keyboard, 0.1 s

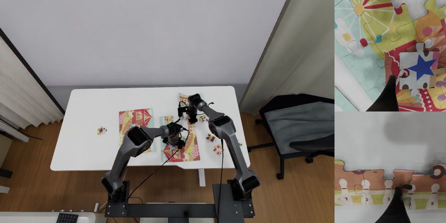R 135 1127 591, 1 100 -1, -6 1 100, 62. L 12 1109 402, 0 100 0, 92 0 -38, 67. Camera 1144, -2 87 50, 100 2 0

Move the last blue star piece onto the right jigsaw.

R> x2 L> x1
